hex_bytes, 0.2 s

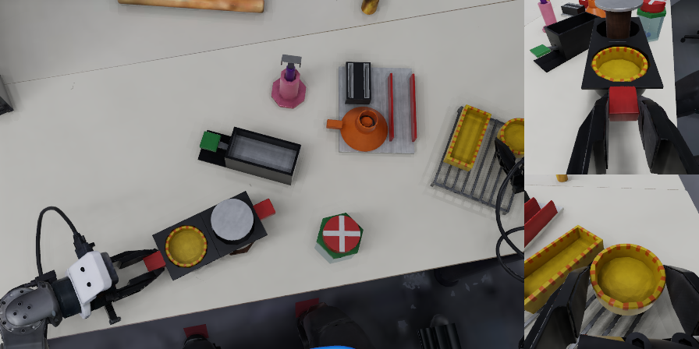R 374 912 310, -25 43 87, 96 0 28, 56. L -147 886 125, 85 34 41, 44 0 -90, 22. Camera 958, 0 96 27, 100 0 0

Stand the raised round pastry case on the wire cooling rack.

7BE803817800800800577800800800800800800E8A
